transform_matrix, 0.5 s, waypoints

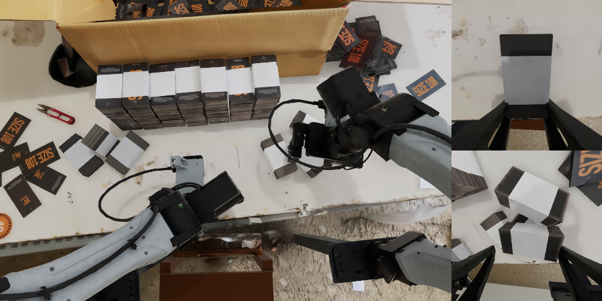R 236 -191 73, 5 18 -98, -24 -95 -19, 98. L 166 75 25, 24 1 -97, -1 -100 -1, 46. Camera 115 10 707, 22 -2 -97, -11 -99 0
right matrix: 0.971 -0.236 0.047 0.236 -0.240 -0.954 0.180 -0.191 0.003 -0.186 -0.983 0.073; gripper: 0.098
left matrix: 0.970 -0.014 0.243 0.166 -0.016 -1.000 0.005 0.075 0.243 -0.009 -0.970 0.025; gripper: 0.046

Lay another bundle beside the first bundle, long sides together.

right matrix: 0.965 -0.260 -0.005 0.238 -0.260 -0.965 0.006 -0.192 -0.006 -0.005 -1.000 0.051
left matrix: 0.970 -0.013 0.243 0.164 -0.015 -1.000 0.005 0.080 0.243 -0.009 -0.970 0.019; gripper: 0.033
